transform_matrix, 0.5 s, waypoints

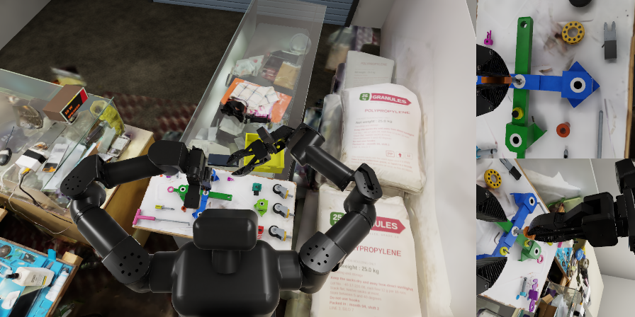R 415 -20 139, -32 84 -43, 92 38 6, 44. L 354 87 105, 19 -4 -98, 14 99 -2, 8. Camera -159 -7 1091, 55 -3 -84, -2 -100 3
right matrix: -0.213 0.922 -0.323 0.415 0.382 0.383 0.841 -0.020 0.899 0.056 -0.434 0.139; gripper: 0.044
left matrix: -0.973 0.137 0.185 0.354 0.131 0.990 -0.044 0.087 -0.190 -0.019 -0.982 0.105; gripper: 0.008

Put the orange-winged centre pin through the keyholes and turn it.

right matrix: -0.213 0.922 -0.322 0.415 0.389 0.383 0.838 -0.019 0.896 0.053 -0.440 0.139; gripper: 0.045
left matrix: -0.971 0.171 0.167 0.353 0.171 0.985 -0.016 0.089 -0.167 0.013 -0.986 0.103; gripper: 0.000
